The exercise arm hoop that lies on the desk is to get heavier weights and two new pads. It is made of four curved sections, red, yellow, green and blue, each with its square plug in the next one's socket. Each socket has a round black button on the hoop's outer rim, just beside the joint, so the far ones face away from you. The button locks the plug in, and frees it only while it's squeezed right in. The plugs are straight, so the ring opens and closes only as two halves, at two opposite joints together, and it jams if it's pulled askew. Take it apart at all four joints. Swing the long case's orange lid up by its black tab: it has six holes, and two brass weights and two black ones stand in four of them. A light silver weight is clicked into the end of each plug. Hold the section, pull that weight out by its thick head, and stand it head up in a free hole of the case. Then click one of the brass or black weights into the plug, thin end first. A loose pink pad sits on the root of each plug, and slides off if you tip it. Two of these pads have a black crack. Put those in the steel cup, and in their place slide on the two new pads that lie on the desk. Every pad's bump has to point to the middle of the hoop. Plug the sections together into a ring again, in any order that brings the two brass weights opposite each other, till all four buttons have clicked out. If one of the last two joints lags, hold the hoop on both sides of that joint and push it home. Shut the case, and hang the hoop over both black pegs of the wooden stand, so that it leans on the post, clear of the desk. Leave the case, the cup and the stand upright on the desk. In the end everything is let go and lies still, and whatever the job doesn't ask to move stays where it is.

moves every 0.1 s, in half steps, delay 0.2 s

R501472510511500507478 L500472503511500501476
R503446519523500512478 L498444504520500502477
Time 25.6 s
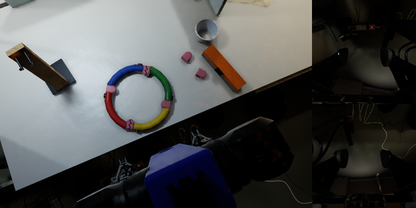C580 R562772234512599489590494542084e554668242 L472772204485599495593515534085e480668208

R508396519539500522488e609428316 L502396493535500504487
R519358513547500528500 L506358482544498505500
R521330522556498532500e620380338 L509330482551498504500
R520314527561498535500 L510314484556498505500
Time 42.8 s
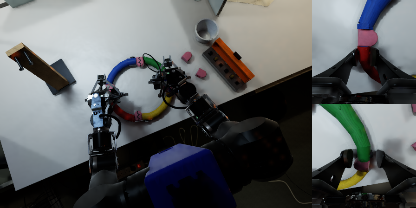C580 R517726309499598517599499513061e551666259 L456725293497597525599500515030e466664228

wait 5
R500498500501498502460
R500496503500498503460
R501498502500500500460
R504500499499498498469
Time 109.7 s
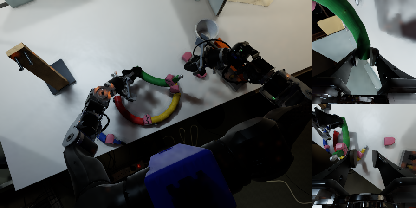C580 R535693318436576512561541567039e599639272 L487709317565544562449586492030e451653243

hold
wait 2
R511472491512498508491
R519444482524496516491
R517428455532492523494
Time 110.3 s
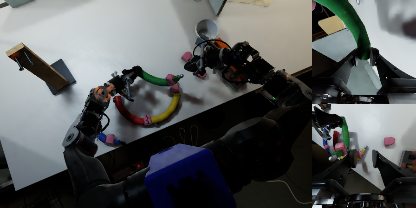C580 R535693318436576512561541567039e599639272 L487709317565543563450586492030e451653243

R506426432532490525500
R480456420518490521500
R464484426509494516500e506516451
R456518454503498510500e482554460
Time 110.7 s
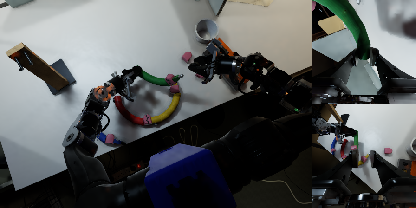C580 R535678313423558526553535578030e609629264 L487709317565543563450586492030e451653243

R457542476500502506500
R466542494
R473530502
R485514504
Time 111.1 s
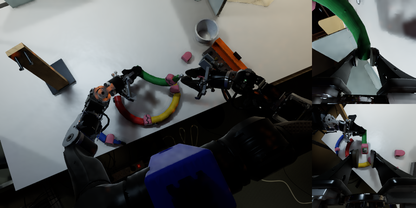C580 R527681302418552525547534581030e607636257 L487709317565543563450586492030e451653243

R491504502
R497498503
hold
hold
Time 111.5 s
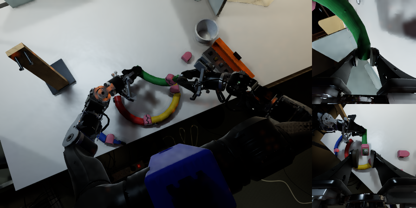C580 R525684303418551526547535581030e605640256 L487709317565543563450586492030e451653243

R501500504501500502470
R501500504501500502470
R503502503500500500485
R501500502500500500489
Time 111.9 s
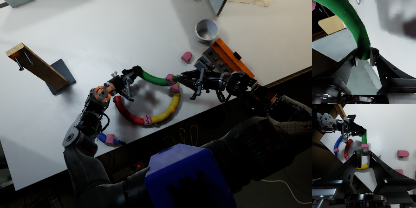C580 R525684303418551526548535581014e604640256 L487709317565543563450586492030e451653243

R501500502497498487489
R501498502493494477489
R501494504496494477490
R502492506497496481490
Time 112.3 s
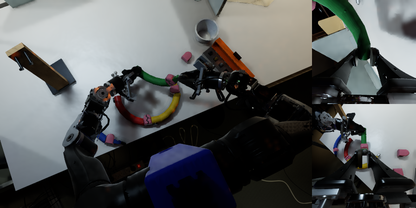C580 R525684303419553525548535580012e604640257 L487709317565543563450586492030e451653243

R510484505500498487490
R515476506501498492490
R521470503
R524464506 L495506497
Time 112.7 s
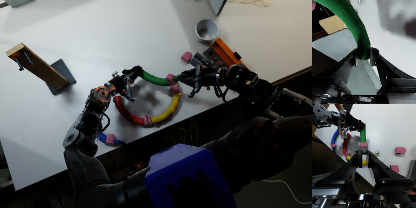C580 R525683303426564521550531581012e605638261 L488708317566541563452587493030e452653243

R525466508503500500490 L485514494497500505490
R525468508 L476520494494496508490
R519480510 L467528491492494512490
R507492502 L492502496
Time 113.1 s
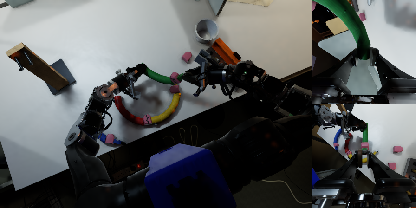C580 R529677303426565520549532581012e608632262 L491706318567539563453588495030e452653244

R502500496 L514492501503502495490
R499500496 L515492503503504495490
L510496502
L504498502
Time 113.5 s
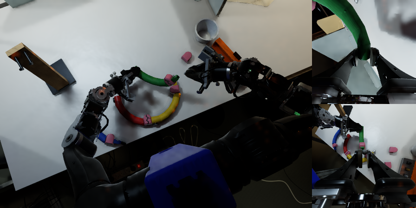C580 R530675305427565522550530581012e610629263 L486709317564544563449586492030e451653243

hold
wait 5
R522514508498506494490
R541530515498510488490
R573552525496518477490
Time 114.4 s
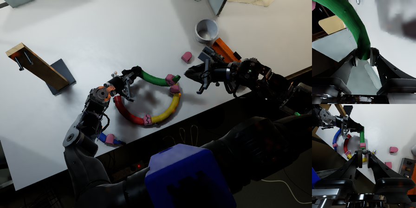C580 R531675304427565521550530581012e610629263 L487709317565543563450586493030e452653243

R594566533493524470490
R606572536493526467490
R606572536493528467490
R605574534493528467490
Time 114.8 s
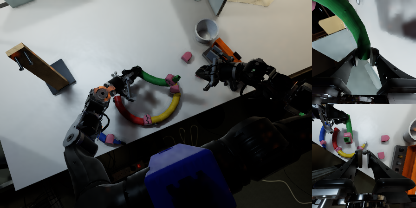C580 R544685309440575527564525573012e611627262 L487709317565543563450586493030e452653243

R603574536493526467490
R596568537494526471490
R589562537495526473490
R567554530496520480490
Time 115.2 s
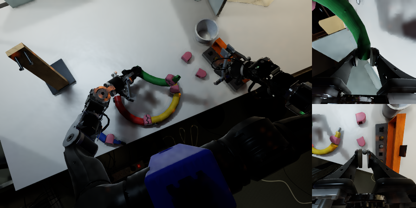C580 R566700316465588531580511558012e610628262 L487709317565542563450587493030e452653243

R546548524497514487490
R521540516499508493490
R502534509
R493520504
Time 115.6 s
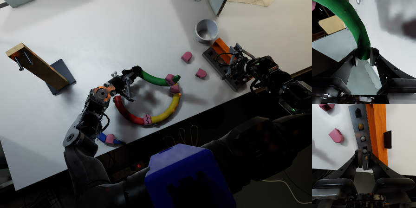C580 R579711320483593532588500547012e607634263 L487709317565542563450587493030e452653243

R493506504
R497500505
R498500504
hold
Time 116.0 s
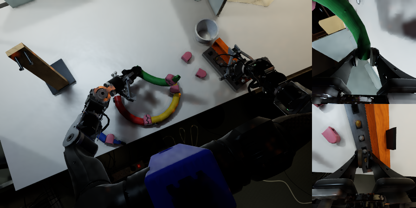C580 R579714320484594532589500546012e605637263 L487709317565542563450587493030e452653243

R497500503
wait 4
R500510500
R500520500
R499526498
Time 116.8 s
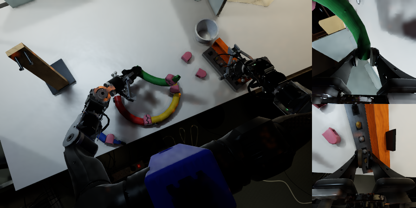C580 R579714321484593532588500547012e605637264 L487709317565542563450587493030e452653243

R497524500
R500522500
R500520500
R500512500
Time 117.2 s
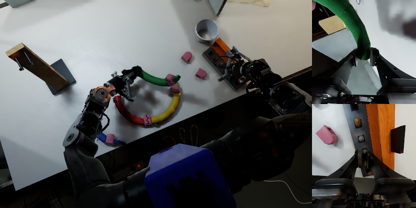C580 R579719321483593532588500547012e603640264 L487709317565542563450587493030e452653243

R497506500
R497506497
R499506496
R499506496
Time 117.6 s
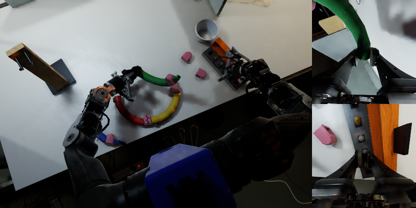C580 R579720321483593532588500547012e602641264 L487709317565542563450587493030e452653243

R497506497
R497506497
R499506496
R499504496
R498506494
R498506494
R498506494
R498506494
R498506494498500501514
R499506496498500501513
R499504496498502501510
R502502496
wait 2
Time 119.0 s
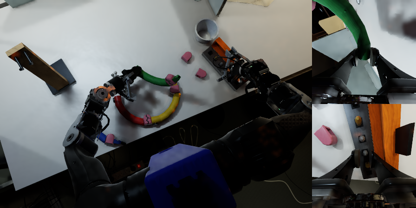C580 R578720321482593532588501547023e601641264 L487709317565542563450587493030e452653243

R500480500
R500460500
R510458494503498500500
R522464492507498499500
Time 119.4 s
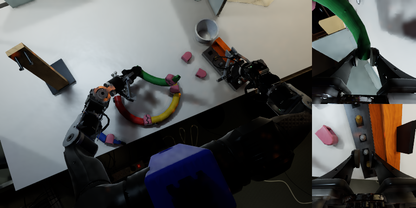C580 R578719320482593531589502546024e602640263 L487709317565542563450587493030e452653243

R532484473508498501500
R536494462508498504500
R531516466
R519532479
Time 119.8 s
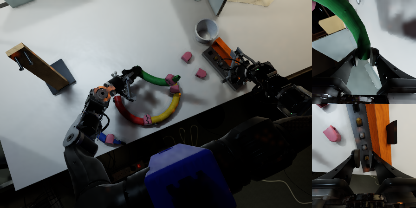C580 R581714318480591537589501547024e607636261 L487709317565542563450587493030e452653243

R506534495
R496530501
R495514507
R496502508
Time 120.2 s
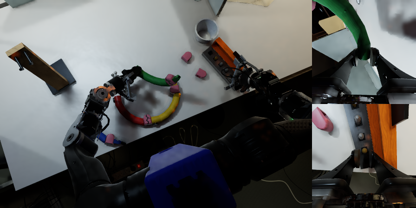C580 R585720314481591536588500547024e607636258 L487709317565542563450587493030e452653243

R494500500
R496500498
R496502498
R497502497
